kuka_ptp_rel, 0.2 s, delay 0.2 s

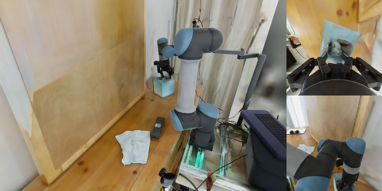R joints -236 -86 107 -114 -100 -133, 358 -366 142, -12 -13 -98, 97 -23 -9, 55. Camera -2 915 704, 35 -80 -49, -92 -40 0

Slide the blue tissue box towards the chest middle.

PTP_REL {A1 1.23, A2 -1.57, A3 1.29, A4 1.17, A5 1.22, A6 -0.26}
GRIP(55.0)
